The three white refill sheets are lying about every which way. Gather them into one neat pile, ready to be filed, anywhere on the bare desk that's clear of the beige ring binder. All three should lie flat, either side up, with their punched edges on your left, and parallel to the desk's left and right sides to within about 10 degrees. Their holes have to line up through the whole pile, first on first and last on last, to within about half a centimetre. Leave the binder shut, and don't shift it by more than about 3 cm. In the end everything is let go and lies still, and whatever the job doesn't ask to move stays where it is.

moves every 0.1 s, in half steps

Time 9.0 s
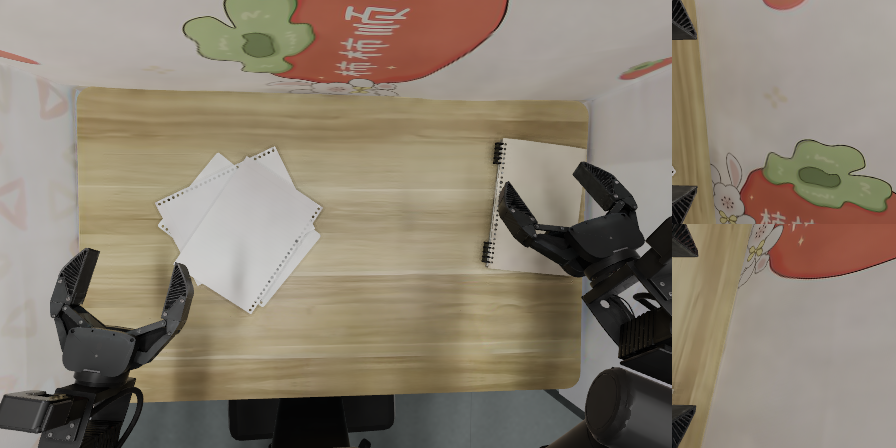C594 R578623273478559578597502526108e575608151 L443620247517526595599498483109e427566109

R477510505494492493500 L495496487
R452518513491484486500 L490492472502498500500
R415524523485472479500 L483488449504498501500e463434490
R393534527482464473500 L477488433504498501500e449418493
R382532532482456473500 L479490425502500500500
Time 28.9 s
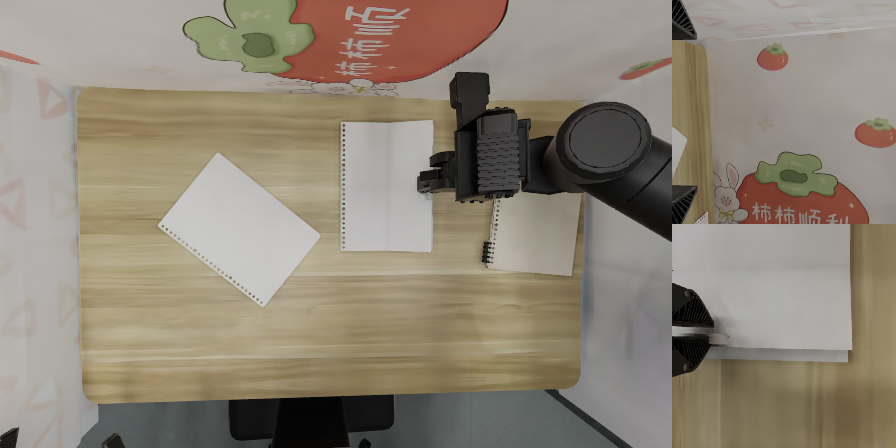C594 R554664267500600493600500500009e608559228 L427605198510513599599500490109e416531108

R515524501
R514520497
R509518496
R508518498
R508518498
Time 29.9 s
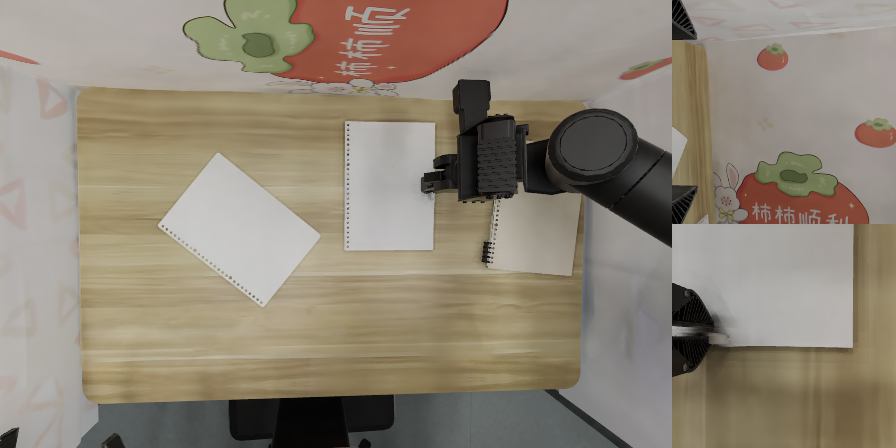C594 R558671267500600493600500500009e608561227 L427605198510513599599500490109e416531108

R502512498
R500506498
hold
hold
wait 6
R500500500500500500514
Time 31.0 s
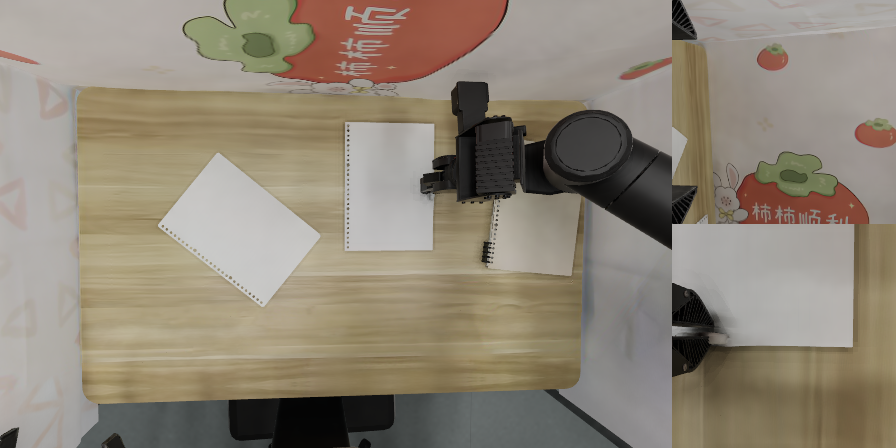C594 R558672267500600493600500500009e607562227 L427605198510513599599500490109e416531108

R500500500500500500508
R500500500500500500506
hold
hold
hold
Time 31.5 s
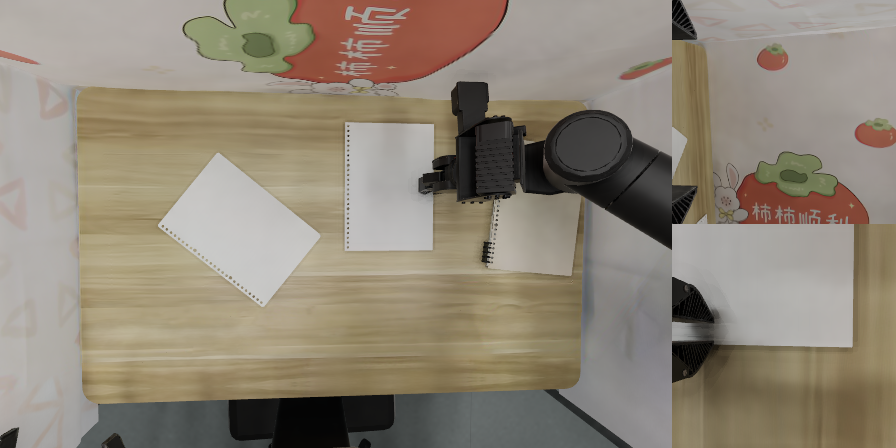C594 R558672266500600493600500500016e607562228 L427605198510513599599500490109e416531108

R498476500500500500509
R496450499498500500509
R459438499500488502514
R421440497501476506510
R391456489500468508507
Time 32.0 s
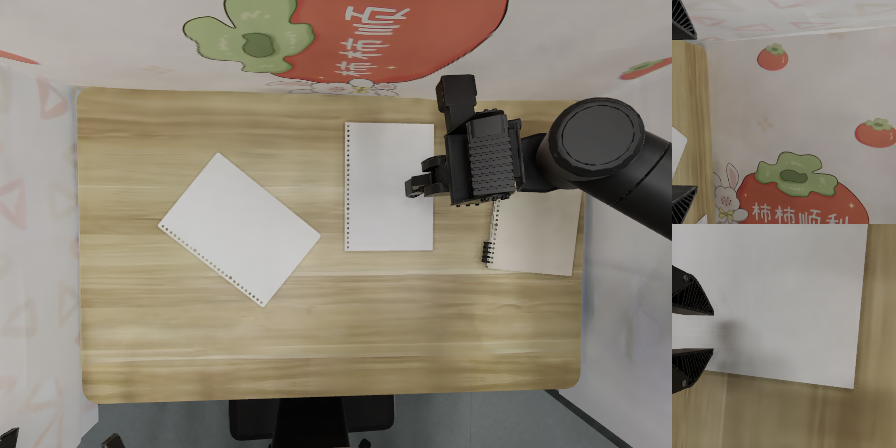C594 R548661264499600491599502510030e605559230 L427605198510513599599500490109e416531108

R388472492500466508500
R382482487500466508500e440526544
R383484489500466508500e433530541
R382490483498466509500
R384490484500468508500
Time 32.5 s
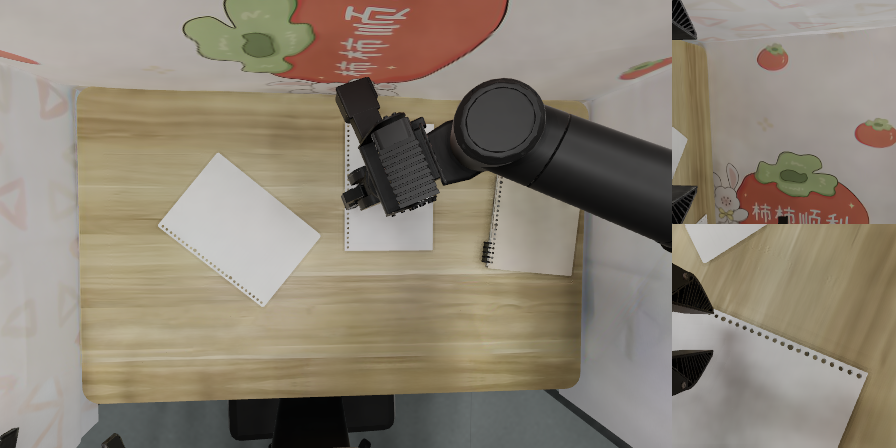C594 R519657261495599489592509539031e589564241 L427605198510513599599500490109e416531108

R384488484502468508500
R385486488502466508500
R383486489502466508500
R385486488502468508500e401514524
R384486486502468508500e397514516
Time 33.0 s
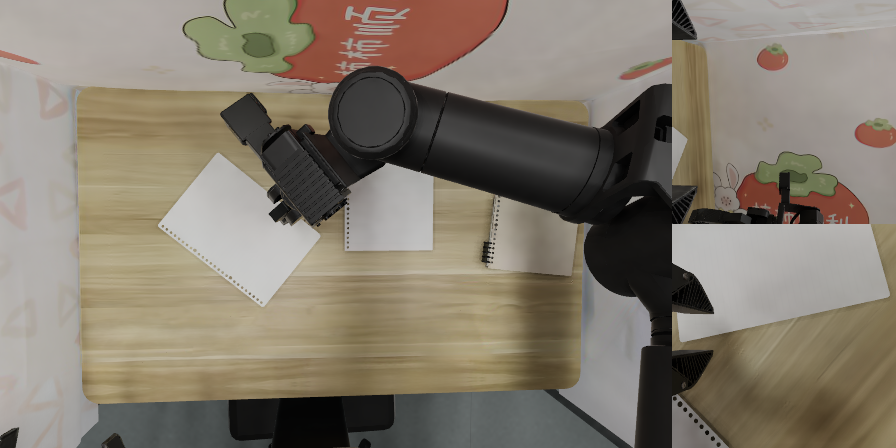C594 R491654257492599487576514564031e566566249 L427605198510513599599500490109e416531108

R382488485502468510500
R401490487502472508500
R420490491503478505500
R457494499503488503500
R484496500
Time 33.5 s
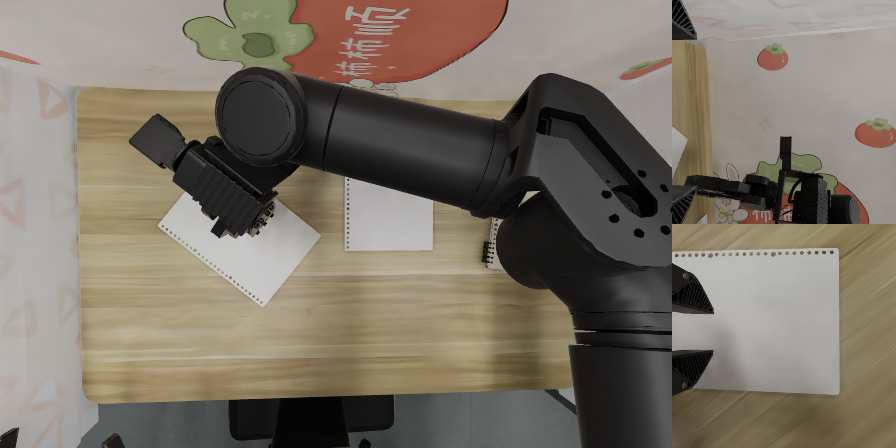C594 R471653253489599487561517577031e548566250 L427605198510513599599500490109e416531108

R501498506
R501498504
R501498504
R501498504
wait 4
R508518510505502495500
R519534520510502492500
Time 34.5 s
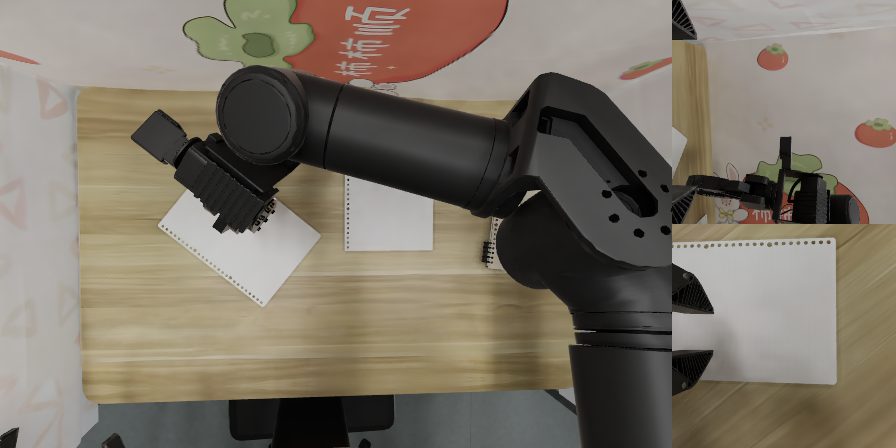C594 R473654256491599490562514577031e547567250 L427605198510513599599500490109e416531108

R528560527515500486500
R535574531519500484500
R524572517512502487500
R511564502505502493500
R501550496
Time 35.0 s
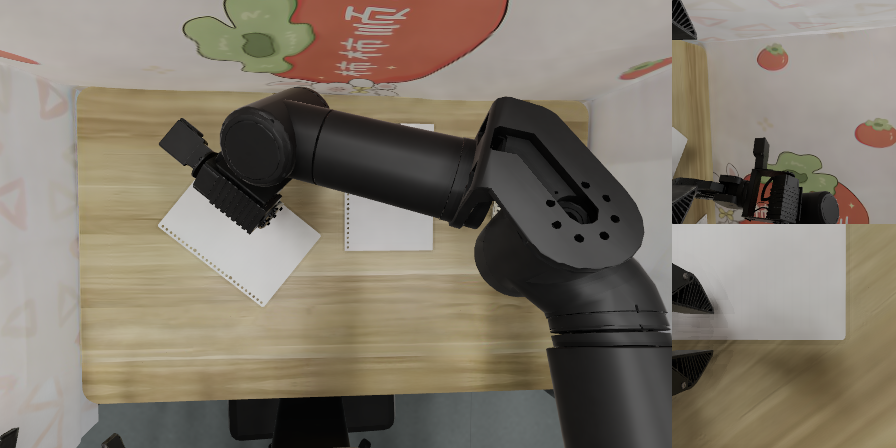C594 R478669263500600501564499577031e545572248 L427605198510513599599500490109e416531108

R500538492e493530485
R501524494e497524488
R497516488
R496508493
R497504495
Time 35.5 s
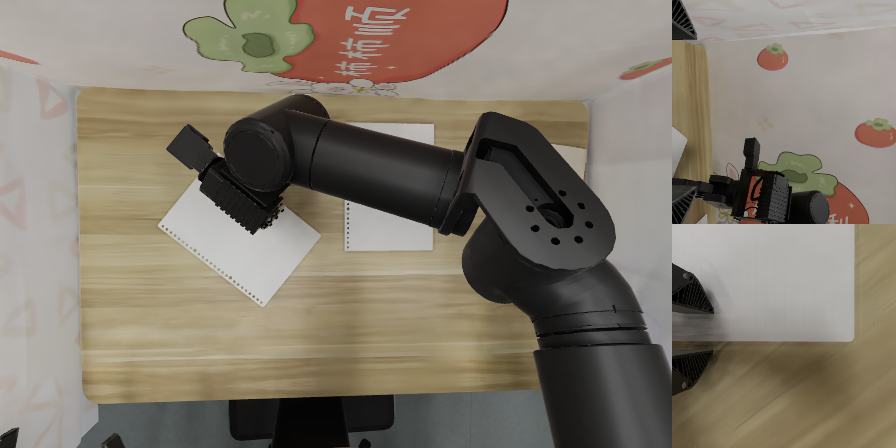C594 R479674262501600501564499577031e543575246 L427605198510513599599500490109e416531108

R497502497498498500469
R497502497498498500469
R500502500500500500477
R502504498500502500492
R502504498500500500492
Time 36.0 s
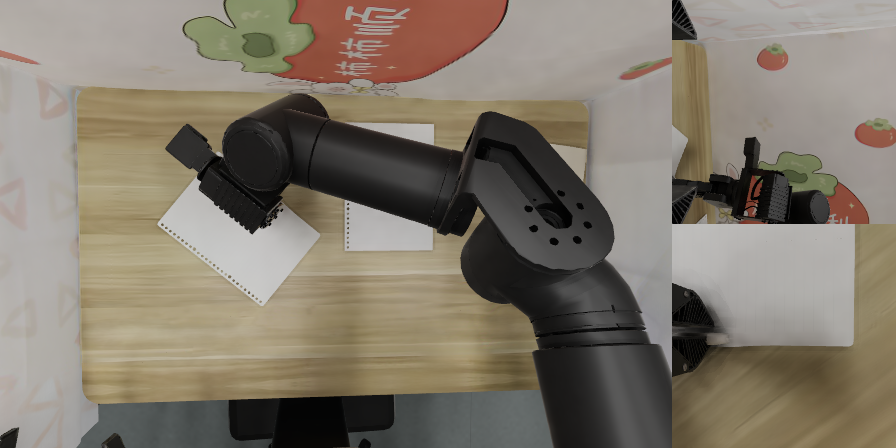C594 R478674262500600501564499577009e543575246 L427605198510513599599500490109e416531108

R502502498500500500492
hold
hold
hold
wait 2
R505478503
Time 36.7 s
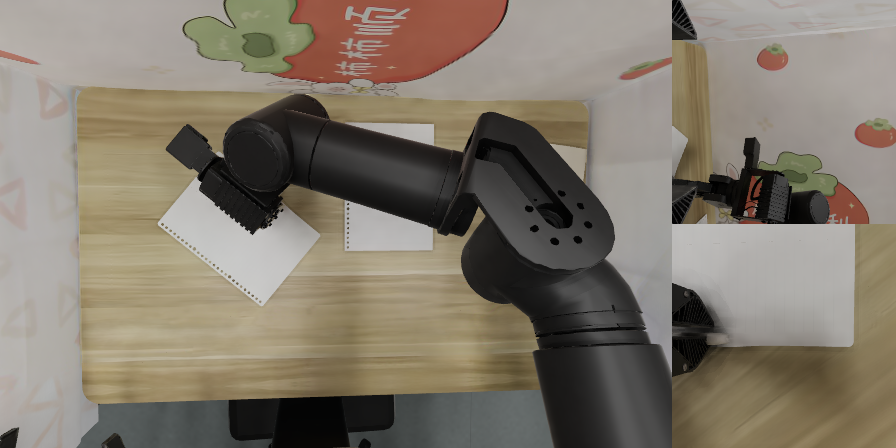C594 R479674262500600501564499577009e544575246 L427605198510513599599500490109e416531108

R508454508
R517420523502506502492
R529400529502512502492
R561418526502528502492
R584440521504542501492e618490497
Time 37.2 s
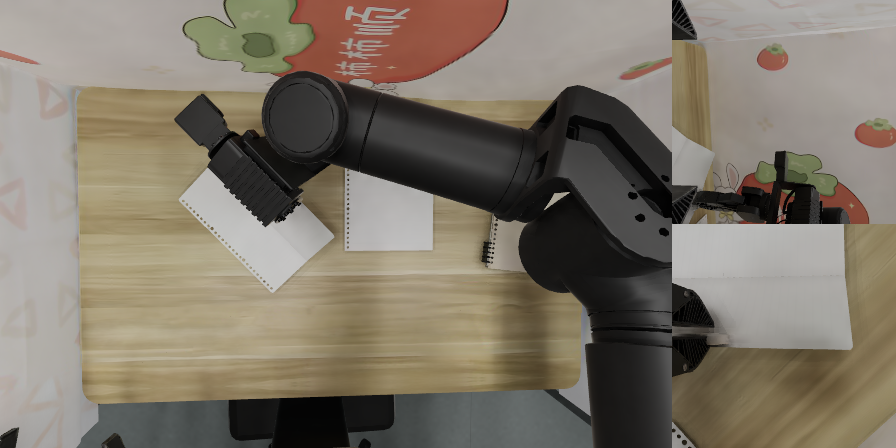C594 R488656265501600501575499567009e558569248 L427605198510513599599500490109e416531108

R605466512502552502492
R605480502500554502492
R608490499498554502492
R608494499498554502492e615484454
R611496500500550502492e606476450
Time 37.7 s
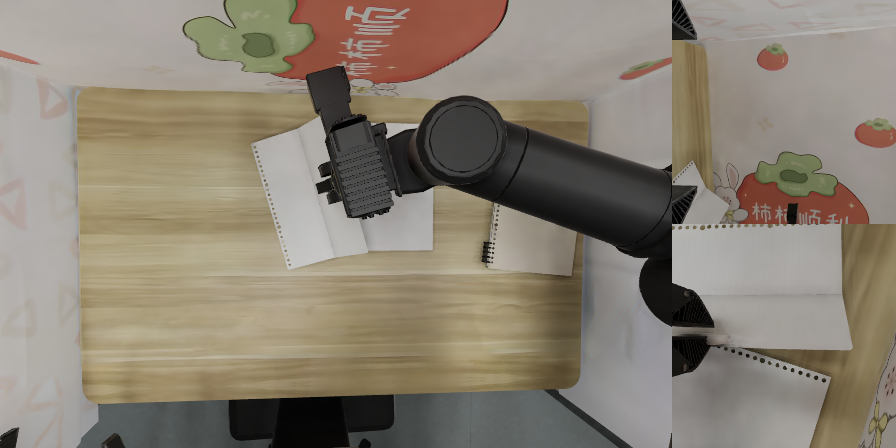C594 R516653266500600501597500524009e589569239 L427605198510513599599500490109e416531108

R613496500502546500492
R611498500500536500492
R608502499498526500492
R607510503500514500492
R605516502
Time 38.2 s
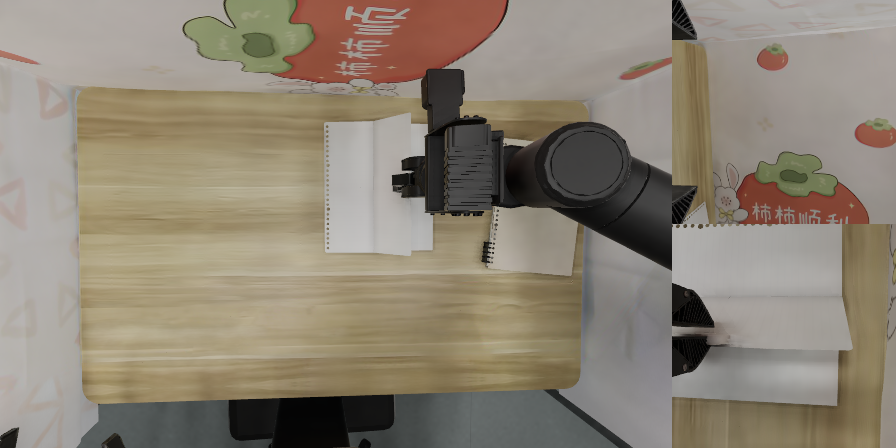C594 R543655266500600501600500501009e608564226 L427605198510513599599500490109e416531108

R584528502
R562540501
R534538499
R524532499
R511516502
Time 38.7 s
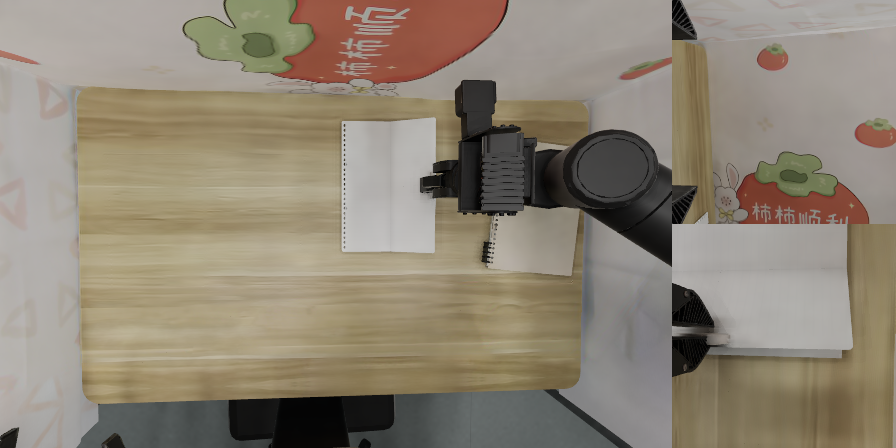C594 R555663266501600501600499501009e612563221 L427605198510513599599500490109e416531108

R504504499
hold
hold
R497498503
R497498503
R497498503
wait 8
R508512500
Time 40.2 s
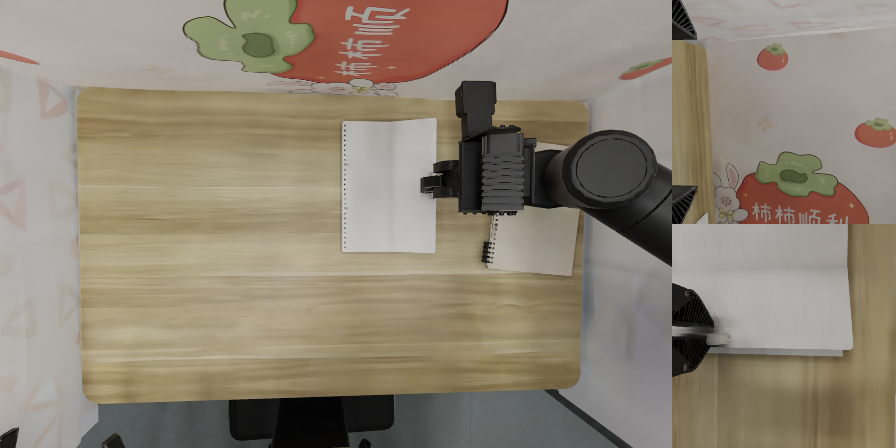C594 R555663267500600501600500501009e612563221 L427605198510513599599500490109e416531108

R514522499
R518524496
R515524493
R511522495
R509520494
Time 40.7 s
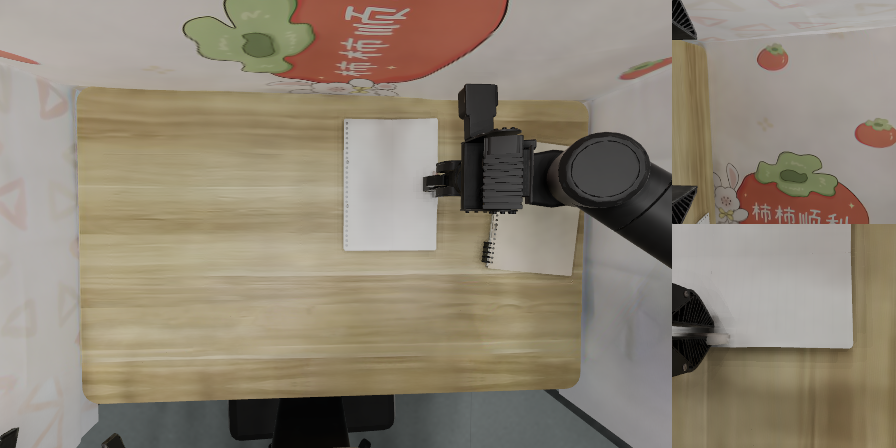C594 R558668267500600501600500500009e612564221 L427605198510513599599500490109e416531108

R507516494
R507516494
R507516494
R507516492
R505514495
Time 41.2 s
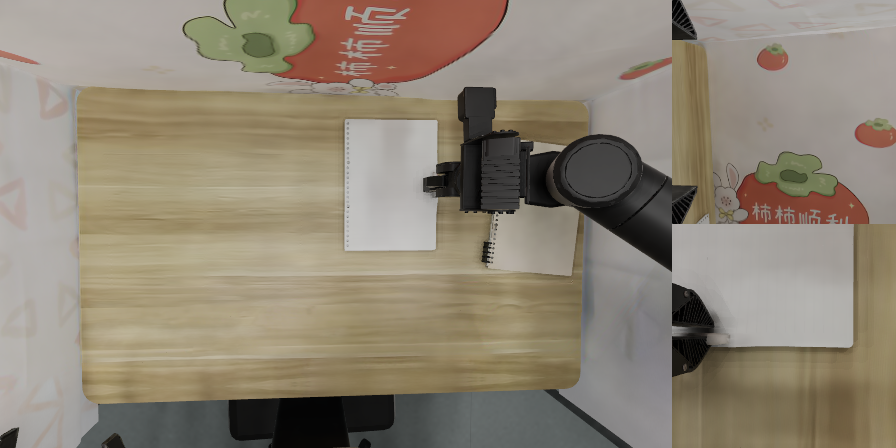C594 R559671267500600501600500500009e611565221 L427605198510513599599500490109e416531108

R503510495
R503506495
R503506493
R503504493
R501502496
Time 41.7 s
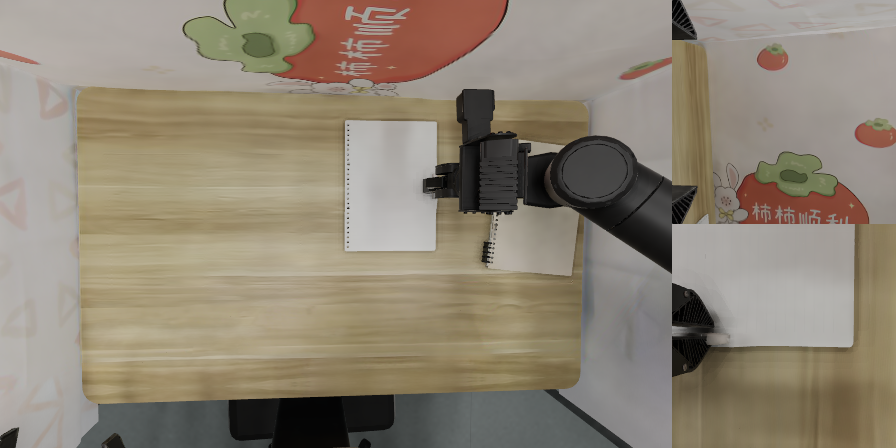C594 R559671267501600501600499500009e611566221 L427605198510513599599500490109e416531108

hold
hold
R502502500500502500514
R502500500500502500508
R500500500500500500506
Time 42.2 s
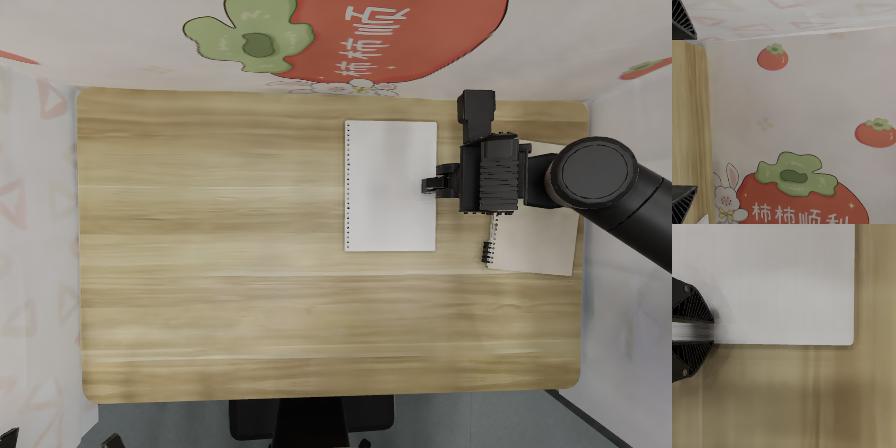C594 R559672267501600501600499500015e611566221 L427605198510513599599500490109e416531108

hold
hold
hold
R500476500500500500517
R498452500500500500517
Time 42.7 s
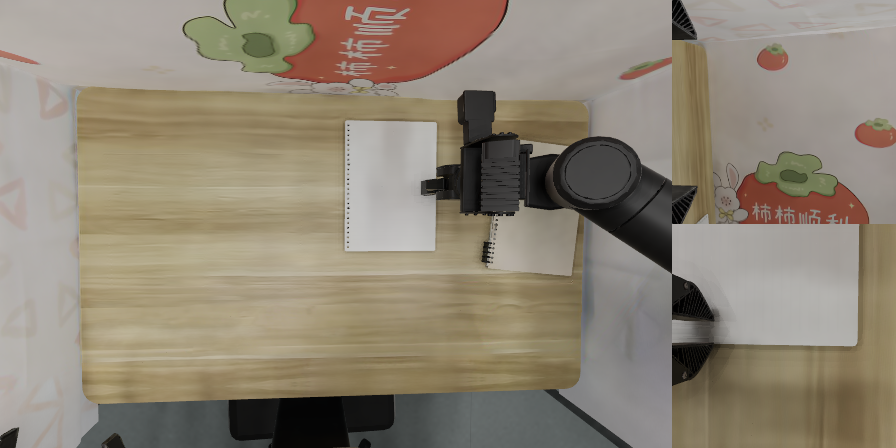C594 R559669266501600500600499500023e611565221 L427605198510513599599500490109e416531108

R477426499502500502540
R458412493502500502533
R429424485502500502540
R414440482502500502528
R399452471500498502536
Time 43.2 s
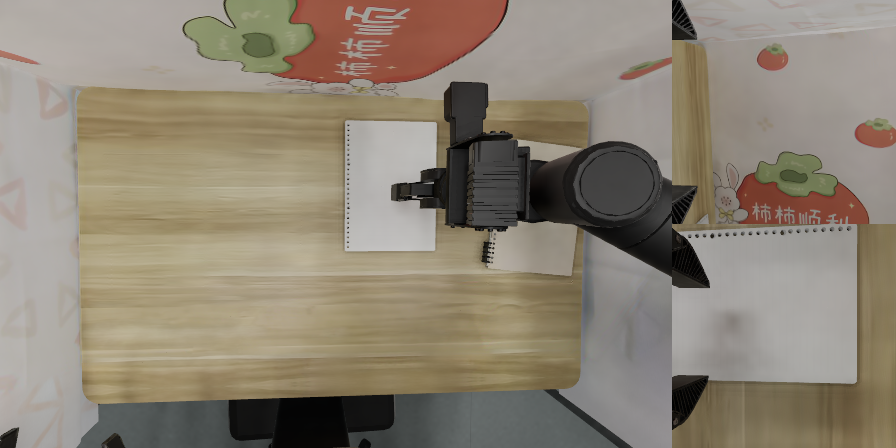C594 R547653262501600500600499499072e612562222 L427605198510513599599500490109e416531108

R399454471500498502525
R415464476500498502527
R430470480500498502517
R461482490500500500510
R485492499
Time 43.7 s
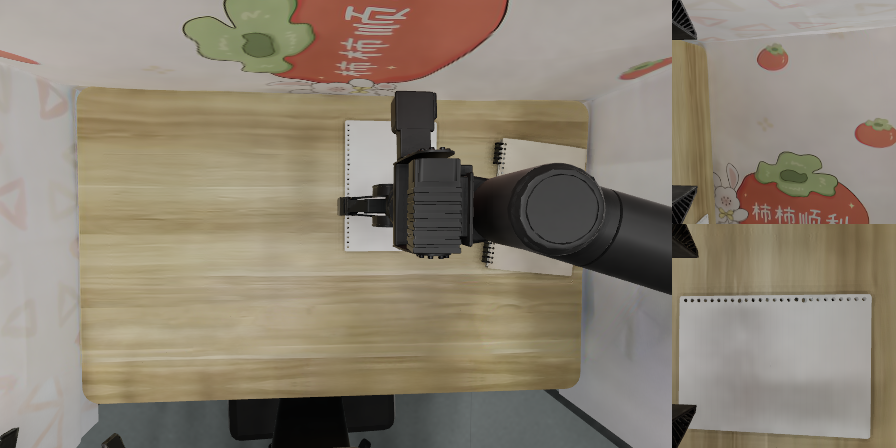C594 R529646256501600500600499500108e605565228 L427605198510513599599500490109e416531108

hold
hold
hold
hold
hold
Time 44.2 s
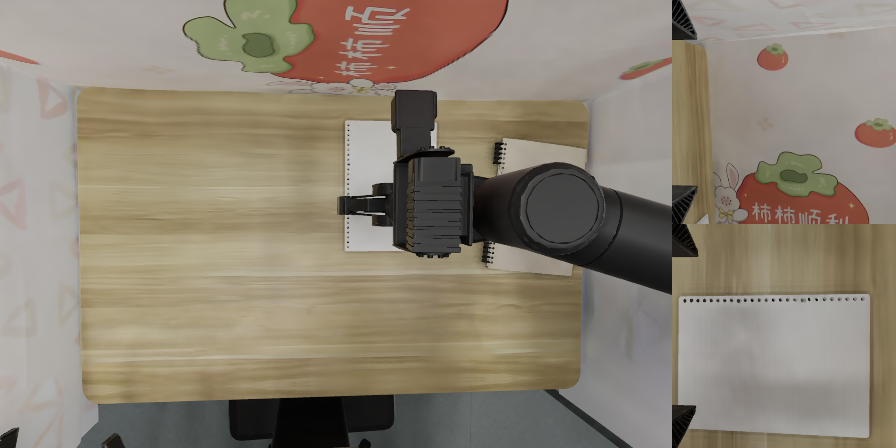C594 R529645257501600500600499499108e605565229 L427605198510513599599500490109e416531108

hold
hold
hold
hold
hold
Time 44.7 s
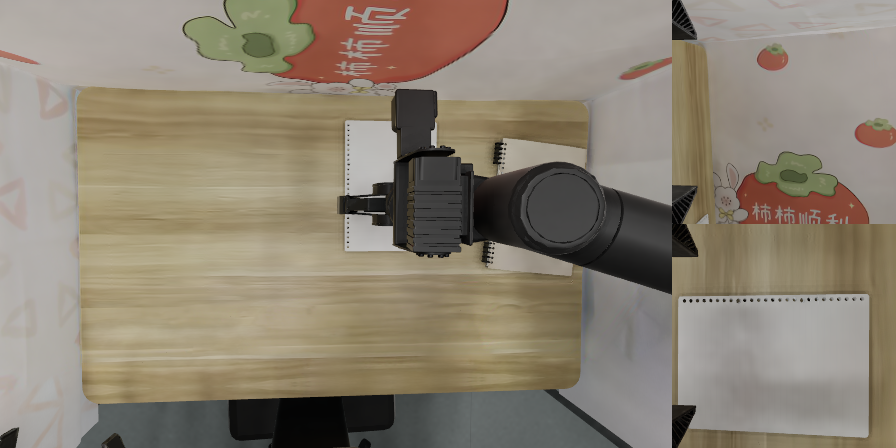C594 R529645257501600500600499499108e605565229 L427605198510513599599500490109e416531108

hold
hold
hold
hold
hold
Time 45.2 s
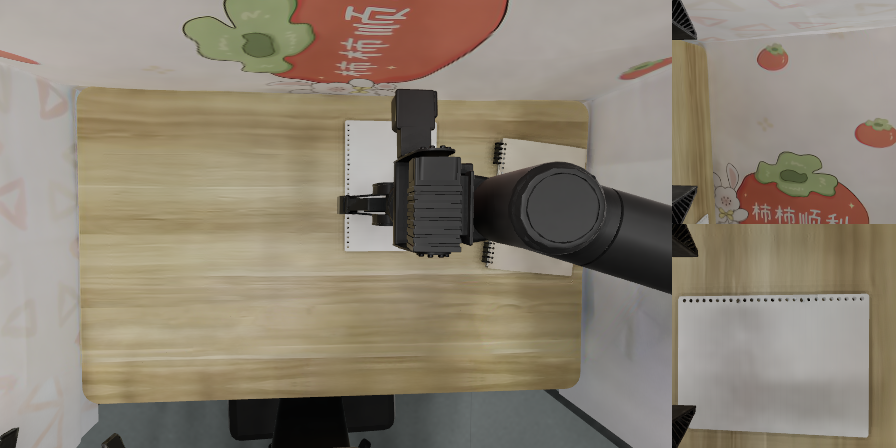C594 R529645257501600500600499499108e605565229 L427605198510513599599500490109e416531108

done
